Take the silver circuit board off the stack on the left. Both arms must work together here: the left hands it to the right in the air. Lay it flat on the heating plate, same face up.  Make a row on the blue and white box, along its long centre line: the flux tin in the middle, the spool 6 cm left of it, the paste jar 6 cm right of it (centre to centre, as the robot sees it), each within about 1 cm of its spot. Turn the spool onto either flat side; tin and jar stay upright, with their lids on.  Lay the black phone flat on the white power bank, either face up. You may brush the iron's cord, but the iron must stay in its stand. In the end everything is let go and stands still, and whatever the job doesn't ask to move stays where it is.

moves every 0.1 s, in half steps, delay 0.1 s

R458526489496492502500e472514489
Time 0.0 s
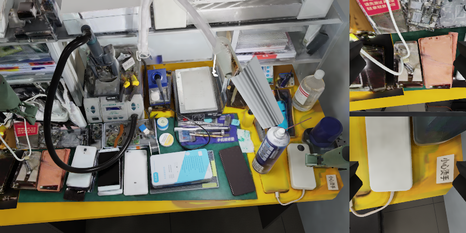C559 R612717330501596527599502487078e621700266 L388699360500600502600500491076e355676329

R367578454487472506500e413542463
R293602423481458508500e365552440
R322574430485466508500e385538448
R419530466493484505500e447514477
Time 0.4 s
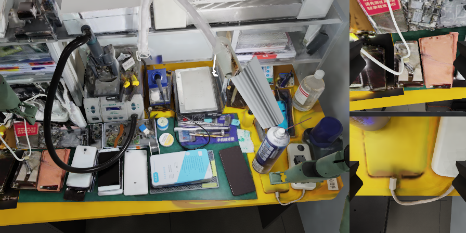C559 R582730321492598519599507507077e606706260 L388699360500600502600500491076e355676329

R489508491
R505502495
R503502496
R504504498
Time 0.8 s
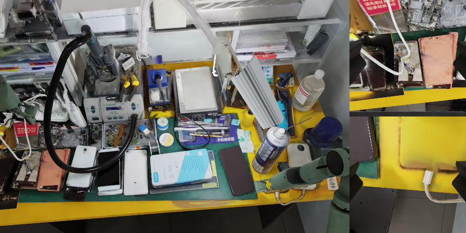C559 R576732319489598517599509512077e600708257 L388699360500600502600500491076e355676329

R504502498
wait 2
R473504507502498498500e474502505
R412510525503490494500e422502518
R366508537507482489500e382496525
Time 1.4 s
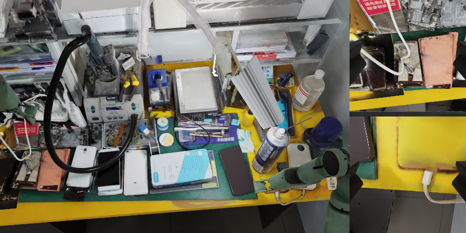C559 R573733320492598517599506512077e596708257 L388699360500600502600500491076e355676329

R385498531507484489500e402494521
R445494513503492496500e455494510
R491496505
R502500500
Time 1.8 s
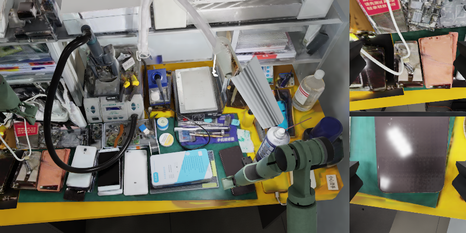C559 R554733325495598520598501522077e581707261 L388699360500600502600500491076e355676329

hold
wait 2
R500504502
R500508502
R502508500
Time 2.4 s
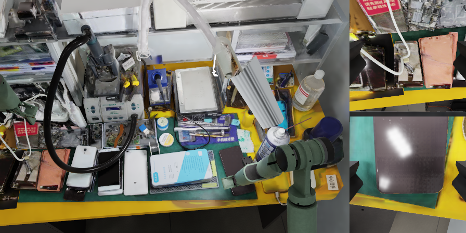C559 R554734325495598520598501522077e581707260 L388699360500600502600500491076e355676329

R502506500e520502501
R502506500e523500505
R502506500
R500504500
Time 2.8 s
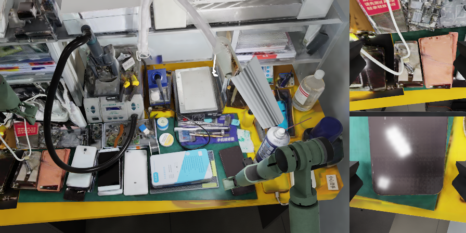C559 R555735325495598520598501521077e584707260 L388699360500600502600500491076e355676329

R502504500
R502506500
R500506500e517500504
R500504500e519500506
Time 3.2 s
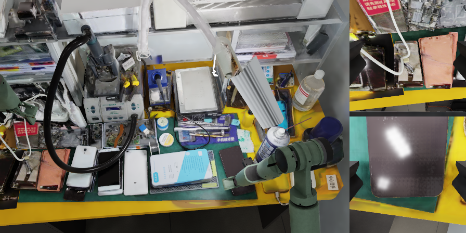C559 R555736325495598520598501521077e584707260 L388699360500600502600500491076e355676329

R504506499
R502504502
R500504500
R500504500
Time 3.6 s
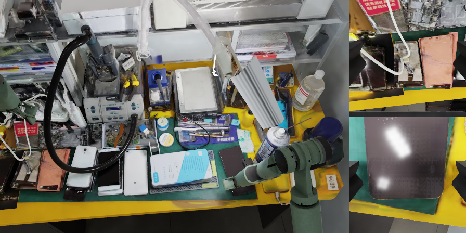C559 R555737325495598520598501521077e587707260 L388699360500600502600500491076e355676329

R502504500
hold
hold
hold
